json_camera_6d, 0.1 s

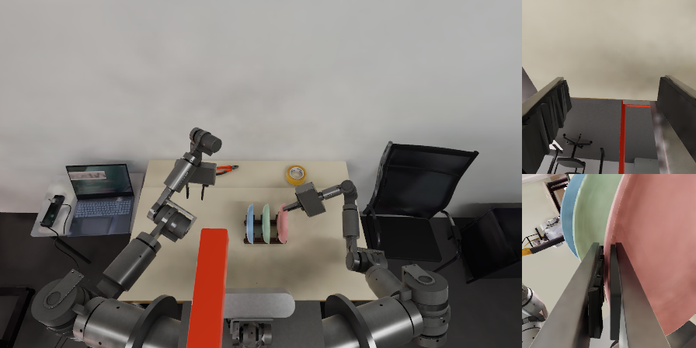R 117 165 1433, -89 37 25, 45 70 55, 4. L -288 96 1338, -14 82 55, 99 11 9, 56. Camera 1478, 2 -56 -83
{"right": {"position": [0.117, 0.165, 1.433], "rotation": [-0.027, -0.607, 0.794, 0.446, 0.704, 0.553], "gripper": 0.004}, "left": {"position": [-0.288, 0.096, 1.338], "rotation": [-0.012, -0.555, 0.832, 0.990, 0.109, 0.087], "gripper": 0.056}}

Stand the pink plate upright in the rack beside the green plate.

{"right": {"position": [0.117, 0.167, 1.434], "rotation": [-0.026, -0.607, 0.794, 0.447, 0.704, 0.552], "gripper": 0.000}, "left": {"position": [-0.288, 0.096, 1.338], "rotation": [-0.013, -0.555, 0.832, 0.990, 0.109, 0.088], "gripper": 0.055}}
